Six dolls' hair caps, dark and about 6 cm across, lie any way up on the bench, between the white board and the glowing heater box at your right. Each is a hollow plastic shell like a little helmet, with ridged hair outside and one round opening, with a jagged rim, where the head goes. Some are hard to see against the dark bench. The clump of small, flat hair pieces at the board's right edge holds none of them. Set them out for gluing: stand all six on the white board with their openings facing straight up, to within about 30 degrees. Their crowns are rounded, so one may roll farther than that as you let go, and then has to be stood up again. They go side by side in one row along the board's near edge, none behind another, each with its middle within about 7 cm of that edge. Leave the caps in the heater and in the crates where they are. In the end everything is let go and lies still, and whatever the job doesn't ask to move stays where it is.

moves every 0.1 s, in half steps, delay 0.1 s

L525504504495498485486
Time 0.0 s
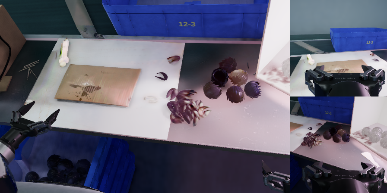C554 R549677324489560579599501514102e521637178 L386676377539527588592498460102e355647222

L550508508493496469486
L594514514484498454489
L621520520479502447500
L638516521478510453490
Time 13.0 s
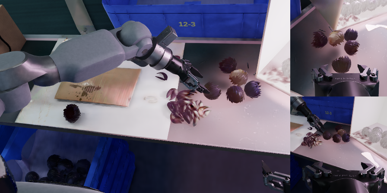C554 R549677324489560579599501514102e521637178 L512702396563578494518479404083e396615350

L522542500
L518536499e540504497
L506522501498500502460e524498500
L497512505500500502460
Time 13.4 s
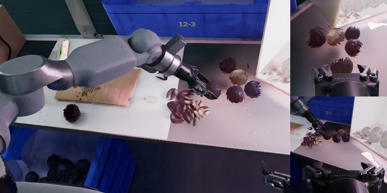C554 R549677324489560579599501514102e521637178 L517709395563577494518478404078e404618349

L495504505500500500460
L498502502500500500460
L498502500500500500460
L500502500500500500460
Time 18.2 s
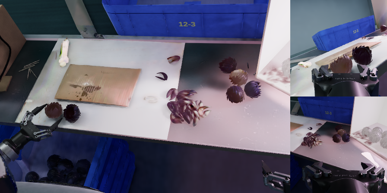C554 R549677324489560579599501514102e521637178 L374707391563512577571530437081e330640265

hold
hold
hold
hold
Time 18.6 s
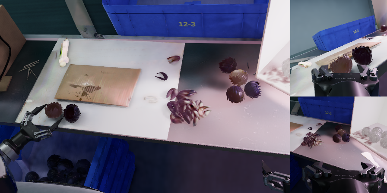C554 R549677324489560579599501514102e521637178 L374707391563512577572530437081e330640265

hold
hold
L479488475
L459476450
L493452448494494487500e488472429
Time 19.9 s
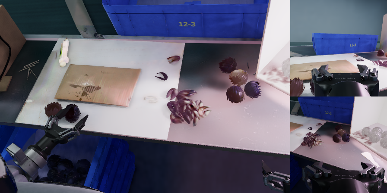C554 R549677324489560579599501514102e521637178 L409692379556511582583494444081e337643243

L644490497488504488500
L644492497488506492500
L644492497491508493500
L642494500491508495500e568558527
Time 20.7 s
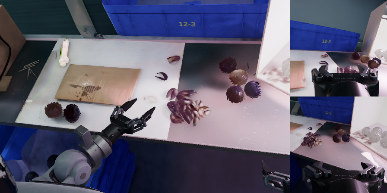C554 R549677324489560579599501514102e521637178 L466691379565519574576479439081e361664254

L638516500497512509500
L638520500498512511500
L636524503498514513500
L635528503502514514500
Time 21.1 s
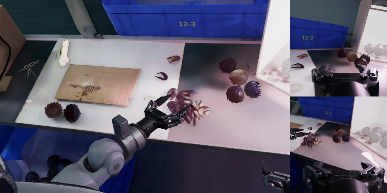C554 R549677324489560579599501514102e521637178 L494694379570524568572482433081e376671265

L631534506505514517500
L614546503505514519500e557500583
L596544506507512519500e543494586
L562544506505508515500
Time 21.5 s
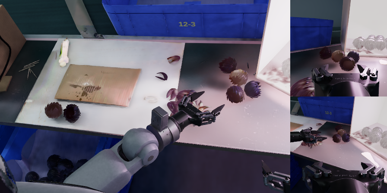C554 R549677324489560579599501514102e521637178 L518699381573529562566493426081e390673279

L541536503504506511500
L515528504501502508500
L504512501e495496519
L502504498e491496516
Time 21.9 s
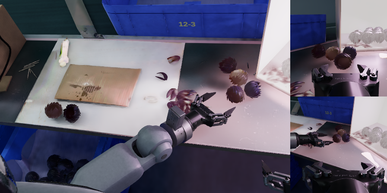C554 R549677324489560579599501514102e521637178 L525704381573533560564499423081e395672287

hold
hold
hold
hold
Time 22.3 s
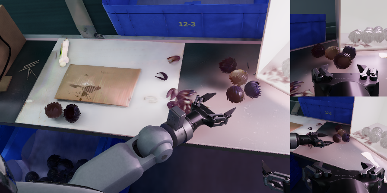C554 R549677324489560579599501514102e521637178 L525704381573533560564499423081e395672289

L516508511
L531516525
L540520532
L540524530e532484553
L533522525e519482553
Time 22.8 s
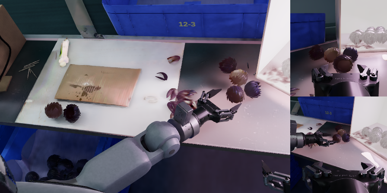C554 R549677324489560579599501514102e521637178 L532706386573533561564499423081e400671293

L524518520
L512514510500500502460
L504506501500500500460
L500502498500500500460
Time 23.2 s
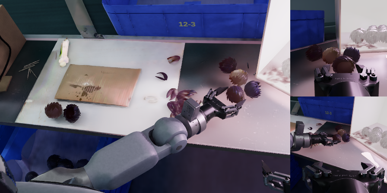C554 R549677324489560579599501514102e521637178 L536709390572533561564500423066e403669299

L502500498500500500460
L502500498500500500460
L502500498500500500460
L495468493502504502490e474494515
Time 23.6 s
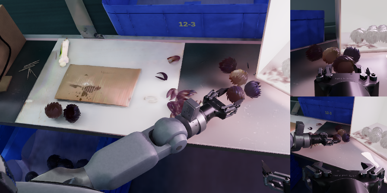C554 R549677324489560579599501514102e521637178 L535709390572533561564500424058e402668300

L486436488504508501490e455490524
L452426490520532511490
L425440487534554519490
L378466501538558530490
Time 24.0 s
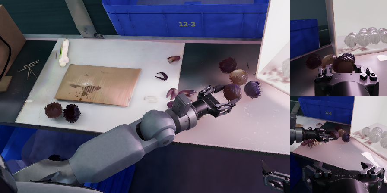C554 R549677324489560579599501514102e521637178 L529700386580533551551510414058e390664306

L369470492534556535490
L363472491529552538490
L363476491525548538490
L363482493523540541490
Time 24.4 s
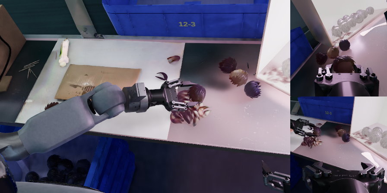C554 R549677324489560579599501514102e521637178 L501696386585546526508538408058e362647319

L361488494522536543490e425424511
L362490489518532546490e438432503
L361486496516526546490
L361488496514522548490
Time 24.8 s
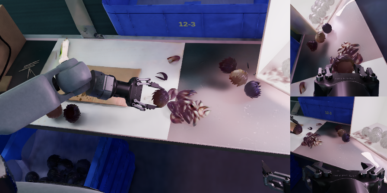C554 R549677324489560579599501514102e521637178 L471695384571569514471546416058e347630322

L361496492513520551490
L361498492511514553490
L361500494509508553490
L363504491507504554490e483472495
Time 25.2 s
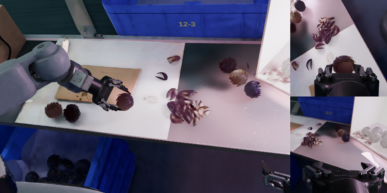C554 R549677324489560579599501514102e521637178 L441695384541590514445537425058e339618322

L363508491506500556490e490478500
L385514494503494552490
L402520495501490551490
L444534493500492535490
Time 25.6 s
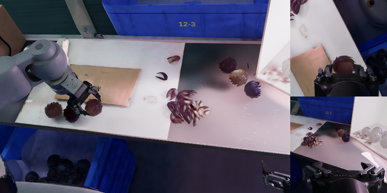C554 R549677324489560579599501514102e521637178 L414697383503598517437515424058e338613323

L479540498499494518490
L492526499499498508490e513490516
L496510501e504484510
L497498505
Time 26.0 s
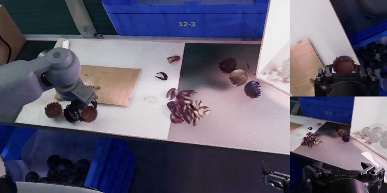C554 R549677324489560579599501514102e521637178 L410703382490598517437507423058e342613327

hold
hold
hold
L501510504502498498506
L503522506503498495500
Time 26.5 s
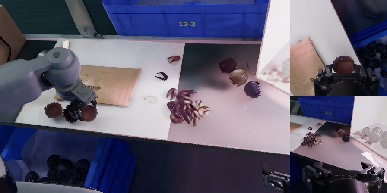C554 R549677324489560579599501514102e521637178 L409703382490598517437507423058e342612327

L500526500
L498522498
L498516500e501488506
L500514500e501484508
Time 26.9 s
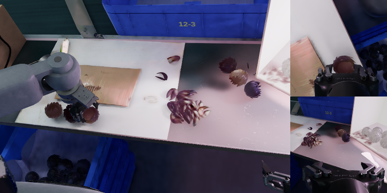C554 R549677324489560579599501514102e521637178 L410707383491598518438509422059e341613327

L500508500500502500523
L500508500500502500523
L500504498500500500517
L500502500500500500505
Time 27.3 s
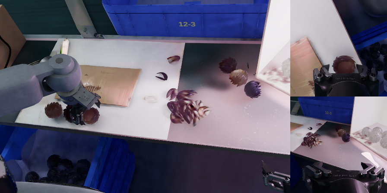C554 R549677324489560579599501514102e521637178 L410709383492598519438509422078e342611328

hold
hold
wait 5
R489494508504488510486 L503470495
R478490516507476519486 L505438491
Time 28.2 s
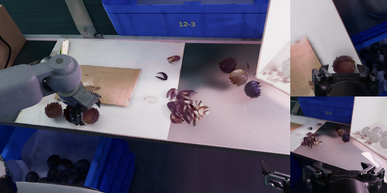C554 R548677324486559579599503515101e524637180 L409708382491598518438509422080e341611328

R480496548507454517489 L509414492
R477504575507438515500e697502596 L509410492
R484510594504432501487e721486636 L507426495
R486522594500432488487 L508442497e493456505
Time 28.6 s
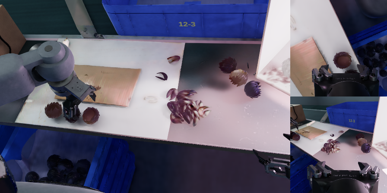C554 R540675335452552571586512549088e549637193 L410693381491598518438509422080e339606328

R487518590498438478490 L504470497e497458507
R492518585499446472500 L498488500
R493518578498454466500 L497500496
R495518576498458464500
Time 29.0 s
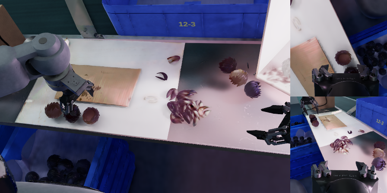C554 R535680351436561546559501581077e579631224 L411688380492598519437509423080e339600328

R493514578499460460500 Le501476504
R494512584502464455500 Le501470506
R488512593503466449500
R484516596502468441500
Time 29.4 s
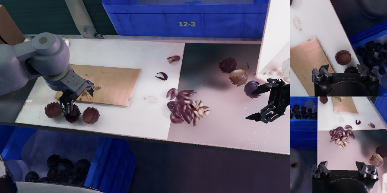C554 R535685365449581529533488594077e584630253 L411688380492598519438509422080e339597329

R483516600501472437500e480476654
R483518600503476433500e473462649 Le503470506
R494526596502484429500 Le503468508
R490530593502490431500
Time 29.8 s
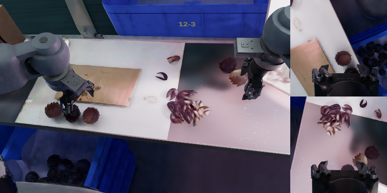C554 R535691385488596524507477597077e578627282 L411688380492598519438509422080e339595330

R492534585504496440500
R497534574503498447500e433474603
R502528548500500464500e453476571
R504516532501500480500 Le503472506
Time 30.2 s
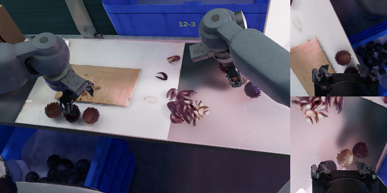C554 R535698400527593526494475597077e567624303 L411688380492598519438509422080e339594330

R509508517503502491500 Le503474506
R503504506
hold
hold
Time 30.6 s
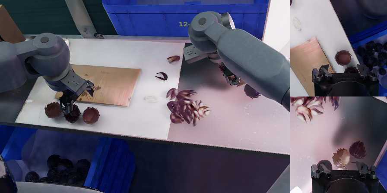C554 R536700403533591526493474596077e563623308 L411688380492598519437509423080e340591331

hold
hold
hold
hold
